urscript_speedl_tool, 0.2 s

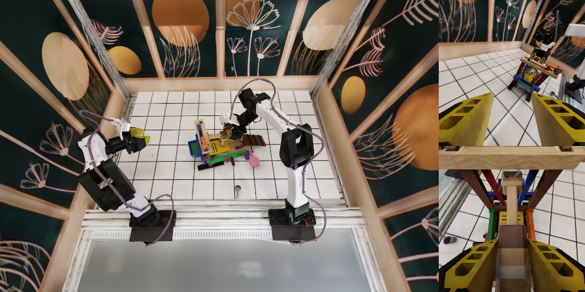R 25 793 532, -68 72 -17, -26 -2 96, 40. L -321 706 471, 78 27 57, 62 -29 -72, 54. Camera 951, -1 86 51, 100 1 0

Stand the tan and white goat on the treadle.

speedl(in_tool([-0.002, -0.002, -0.001, 0.00, 0.00, 0.00]), a=5) # right
rq_move(255) # right
speedl(in_tool([0.000, 0.000, 0.000, 0.00, 0.00, 0.00]), a=5) # left
rq_move(107) # left
